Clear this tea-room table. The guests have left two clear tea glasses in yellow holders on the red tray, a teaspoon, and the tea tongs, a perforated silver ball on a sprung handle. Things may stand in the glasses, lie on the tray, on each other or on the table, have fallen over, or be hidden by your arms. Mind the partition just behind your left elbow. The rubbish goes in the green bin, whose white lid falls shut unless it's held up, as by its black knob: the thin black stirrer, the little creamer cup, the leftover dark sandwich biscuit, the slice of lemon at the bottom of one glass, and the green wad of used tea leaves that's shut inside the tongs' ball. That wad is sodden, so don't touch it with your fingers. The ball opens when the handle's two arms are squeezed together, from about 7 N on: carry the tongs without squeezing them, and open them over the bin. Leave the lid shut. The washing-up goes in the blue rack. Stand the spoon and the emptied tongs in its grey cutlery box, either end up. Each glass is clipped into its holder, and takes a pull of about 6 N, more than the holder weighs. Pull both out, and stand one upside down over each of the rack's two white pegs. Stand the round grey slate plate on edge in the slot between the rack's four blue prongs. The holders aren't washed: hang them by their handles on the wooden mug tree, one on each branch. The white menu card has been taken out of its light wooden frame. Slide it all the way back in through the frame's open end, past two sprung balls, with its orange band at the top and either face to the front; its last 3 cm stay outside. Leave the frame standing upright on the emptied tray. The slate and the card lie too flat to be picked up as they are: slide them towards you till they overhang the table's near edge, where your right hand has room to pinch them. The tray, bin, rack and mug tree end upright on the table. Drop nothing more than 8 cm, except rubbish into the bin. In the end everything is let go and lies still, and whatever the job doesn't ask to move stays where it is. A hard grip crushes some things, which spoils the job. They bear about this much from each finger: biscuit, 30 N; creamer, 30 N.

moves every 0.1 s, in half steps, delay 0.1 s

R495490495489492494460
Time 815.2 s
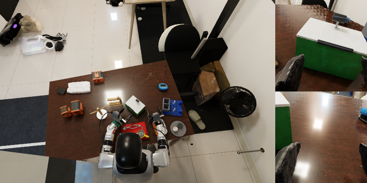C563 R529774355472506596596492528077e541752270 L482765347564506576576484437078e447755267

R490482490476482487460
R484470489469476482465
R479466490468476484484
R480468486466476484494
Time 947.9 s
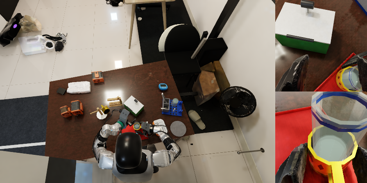C563 R496777319407530522523499597053e556744272 L489752330555557561576495435067e437744283

L507516461498542514500e449456503
L507514463498540512500
L514508468499536508500
L506508477501528508500
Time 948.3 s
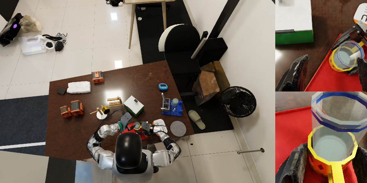C563 R496777319407530522523500597053e556744272 L491756321564565541554498416067e429738284

L502502490501514504500
L499500496502510502500
L501498496502510502500e487480504
L499500496503512505500e485476505
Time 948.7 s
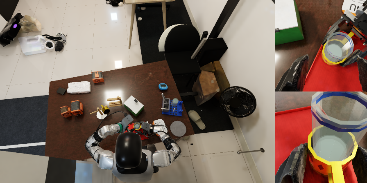C563 R496777319407530522523500597053e556744272 L491758318566567533545499411067e427736284

L501500494502514502500
L503500492502514502500
L500498498504510503500
L499496504
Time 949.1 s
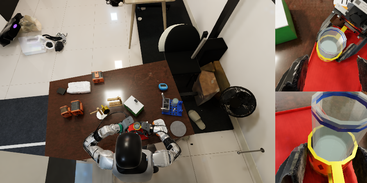C563 R496777319407530522523500597053e556744272 L492759315567569526537499407067e426733285

L496494509
L496492513
L496490513
L498490514
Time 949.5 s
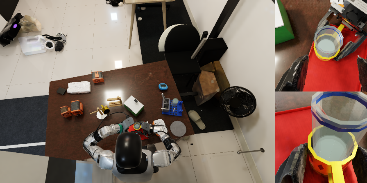C563 R496777319407530522523500597053e556744272 L492759315567569525535499406067e426733285

L498492514
L496492511
L497496508
L499496506
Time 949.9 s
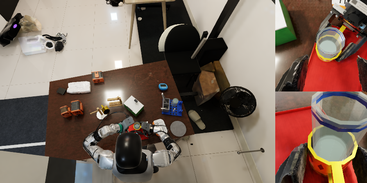C563 R496777319407530522523500597053e556744272 L491758316568569527536500407067e426732285

hold
hold
hold
hold
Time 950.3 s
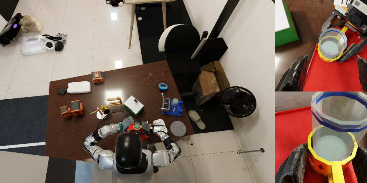C563 R496777320407530522523500597053e556744272 L491758316567569527537501407067e426733285

L515516507501496496500
L532530514501494492500
L541540520503492492500
L539542521503492492500
L528532515503492494500
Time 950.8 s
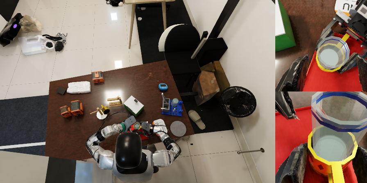C563 R496777320407530522523500597053e556744272 L497762318569565530540500408067e429737285

L519524509503494496500
L510512502
L506506499
L503504496500502500463
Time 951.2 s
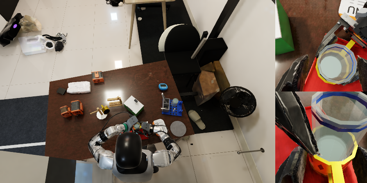C563 R496777320407530522523500597053e556744272 L500766320569564534543500410067e432740285

L503502496500502500463
L505502497500502500476
L502502498502500500486
L500502498502500500486
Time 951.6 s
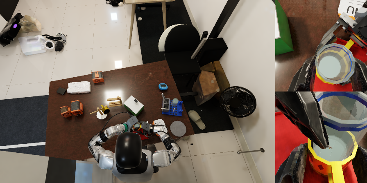C563 R496777320407530522523500597053e556744272 L500766320570564533543500410045e432740285

L500500498500502500486
L500494498
L500486498
L500478498
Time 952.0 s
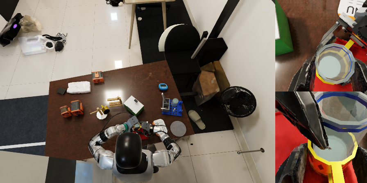C563 R496777320407530522523499597053e556744272 L500766320569564533542500409045e432740285

L500472500
R500504498 L502466500
R502506498 L502460500
R504510499497502495521 L504448501
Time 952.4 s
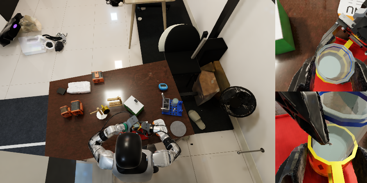C563 R496775320406528522522498598053e556744272 L499763320568565533543500410045e432739287

R506510499497502495521 L506438501
R502506498498500498515 L503458496
L503478494
R525486494499500504493 L504476503496500487490
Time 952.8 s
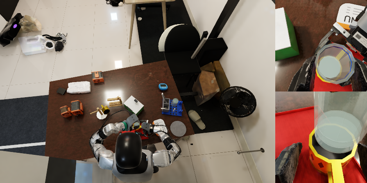C563 R496777320407530522523499597073e558744271 L499756320569564533543501410045e434737290

R550470491498504510493 L508462510494500477490
R562456493499506514495 L510454514492500468490
R560432503501510529500 L513446517491500462490
R566416508501514539500 L513438521490500455490
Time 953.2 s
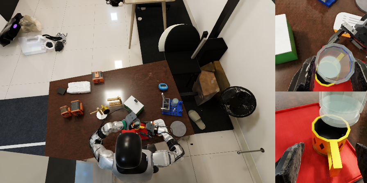C563 R506772317406525524525503597066e562741267 L501751322577556531543491410045e433737289

R571406511500520547500 L513430527489498451490
R573404513498520546500 L513428527489498449490
R566408516498518546500 L516430523487500449490
R560412517498516546500 L517434519487502449490
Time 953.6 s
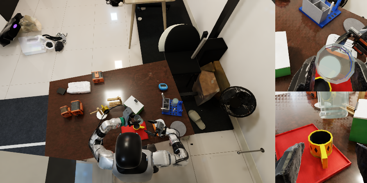C563 R517758318406502533533514593066e565738263 L503741326588537529540474412045e434739288

R552420518495514548500 L519438518487502449490
R550428517493512548500 L519442518489502447490
R541436520491510547500 L521448516489502447490
R537444521489510547500 L521452516489502449490
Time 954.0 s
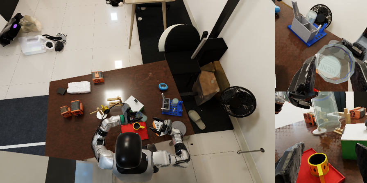C563 R524746321411478539533526591066e566737261 L507733329596512526529456415045e438742287

R533450522489508547500 L523458516490502452490
R531450522489506549500 L526462515490502452490
R531450522489506549500 L528466513491502450490
R529452521489506547500 L529472509490504453490
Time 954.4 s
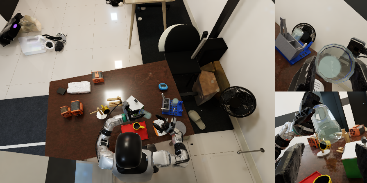C563 R528738324421457544527541587066e565739261 L512728332596488527515444419045e444746287

R520464514494504531500 L520478504494504466490
R516468513497504528500 L516480501495504473490
R516470511495504526500 L518480499497504473490
R516470511495504526500 L520478500495504471490
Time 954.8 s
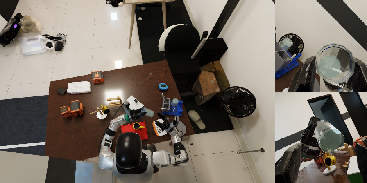C563 R531733326430447548521548585066e564739262 L515726334593474527506438422045e449748286

R515472509496502520500 L516482499496504475490
R511484506498502512500 L515482497498504477490
R508492503501502506500 L515482497498506477490
R506494503 L517482497496506475490
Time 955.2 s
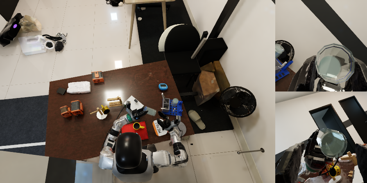C563 R532730327436441550517552584066e563740262 L518724335588462528496435424045e454750285

R504496503 L517482497496504475490
R506496503e492508497 L515480495500504480490
R506496501e492508497 L509484494502504488490
L508488491503504494490
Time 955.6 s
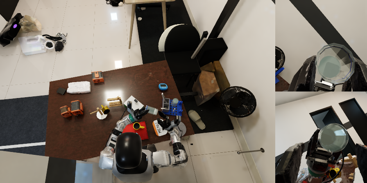C563 R533729327438439550517552584066e563741262 L519724336584455530490433426045e457750285

L506486489503504494490
L506484489505504495490
L506484489505506495490
L506484489505506495490
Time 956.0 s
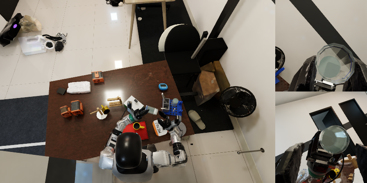C563 R533729327437440550517551584066e562741261 L520723336584454529490434426045e458750285

L506488491503504496490
L503492494
L501494496
hold
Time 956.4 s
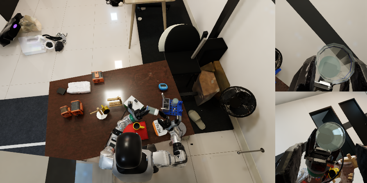C563 R533729327437440550517552584066e562741261 L520722335584453527488435425045e458750285

hold
hold
R486490510496500499500
R474480520494498499500
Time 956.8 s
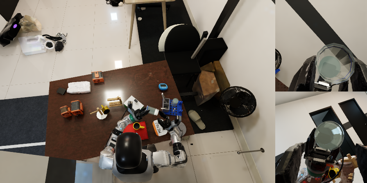C563 R533729328437441551518552583066e562741262 L520722335584452527487435425045e458750285

R467472525492496499500
R467472525492496499500
R472480517494496499500
R481482513
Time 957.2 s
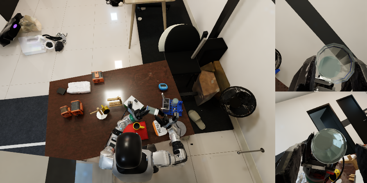C563 R527725332436444552518555581066e563741263 L520722335584452527487435425045e458750285

R491490506
R495492503
R498494502500498502464
R498494502500498502464
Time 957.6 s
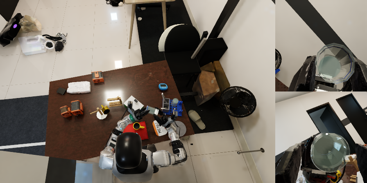C563 R527724332435444552518556581054e563741264 L520722335584452527487435425045e458750285

R498496502500498502477
R498496502500500502487
R498496502500500502487
R500496502500500502487
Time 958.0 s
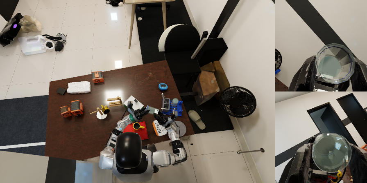C563 R526724332435444552517556581044e563740264 L520722335583452528488435425045e458750285

R500498500 L502500498500502500521
L502500498500502500521
L502502500500500502516
L500504502
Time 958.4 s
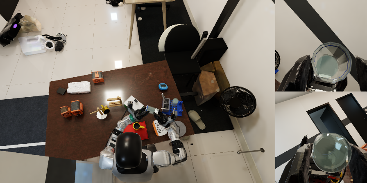C563 R526724333436444553517557581044e563740264 L520721334583452527486435425064e458750285

L500504502
hold
L500504502
hold
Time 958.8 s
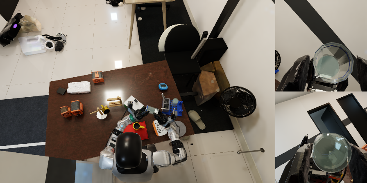C563 R526724333436444552516556581044e563740264 L520721334583452527487435425064e457750285

hold
L475518493
L450532485
L440532481
R515508509490504488490 L462522485500504512500
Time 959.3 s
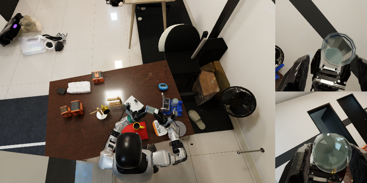C563 R526724333436444552516556581044e563740264 L515726333584454528489434426064e454751283

R528514515482508474490 L483522491499508526500
R539520519474510465490 L495528493497508538500
R543518522474512467490 L497530493497508540500
R545518522473512469490e526464492 L499530492495508540500
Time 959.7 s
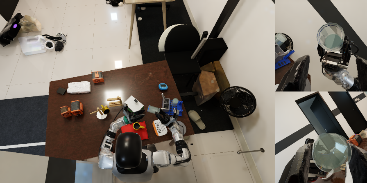C563 R531727335429463561531561573044e568734263 L512733331593473525500432427064e447750283

R545518522473512469490e521466496 L499532492494510542500
R547518523474512467490 L499532494494510542500
R549522523472512462490 L499534494494510542500
R551522523472514462490 L497534493495508540500
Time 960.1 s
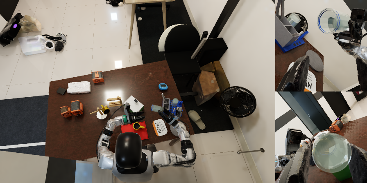C563 R537730338428488568548563561044e572727263 L512739330598499519514432428064e443746286

R553520524474516465490 L496534491495508540500
R553518524474516467490e512464510 L492534490499506540500
R553518524474516467490e508470514 L490534490501506541500
R551516523476516465490 L486536487503504541513
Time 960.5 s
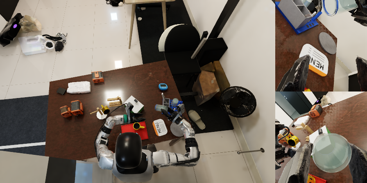C563 R544734342433514573564560548044e575720265 L511746328596525515528437427064e441742290

R553518522475516461490 L482534487505504540513
R553518522474518463490 L476534486509502538508
R553522520474518463490 L474534485514502537500
R552524518474518465490 L471534482518500538500
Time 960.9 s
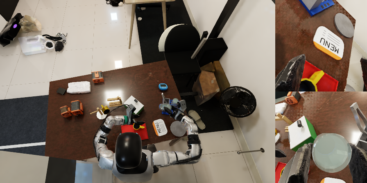C563 R551737345444538573580549535044e576714269 L507754325587547514540450423077e439740291

R552522518474518465490 L469536482520500536500
R554524516472518462490 L463536481522500536500
R556528514470518462490 L461538481524500535500
R561532511471520460490 L457538482528498536500
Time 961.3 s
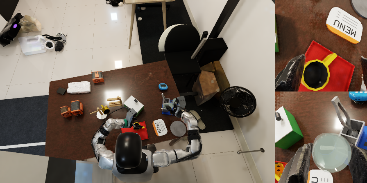C563 R555739349458558570590536525044e575710275 L502761320575563519547469417077e436740289

R561532509470520462490 L458536484528498536500
R548528503478516474490 L471522493520498524500
R544524502480516476490 L474520495516498521500
R542518502484514477490 L474520497515496519500
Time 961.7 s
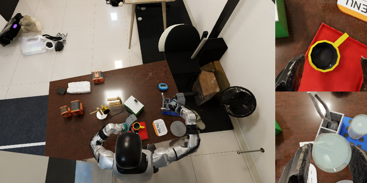C563 R561742351472571565596523516044e573708281 L497765317565571527549487414077e433740286

R537510507486514477490 L472522495515496519500e481490491
R536512502487512481490 L476518498513496517500e481488494
R528508501492510488490 L486508501508496510500
R530506501492510488490
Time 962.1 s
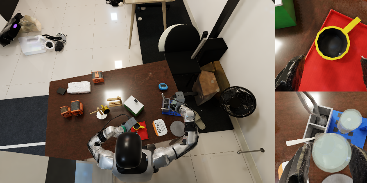C563 R564745352483579560599513510044e571708285 L493770315556576533551500414077e431739285

R530504503492510486490 L497496506
R530504505491510484490 L497496506
R532506504489512482490 L497496508
R534506504489512482490 L497498508
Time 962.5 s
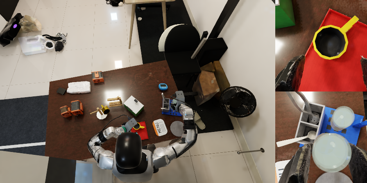C563 R567746353491582556600507507044e570707288 L493770315556576534551501414077e431739285

R528504501492510486490 L497498508
R525502498496508491490 L499498506
R517498497499506496490
R514496501
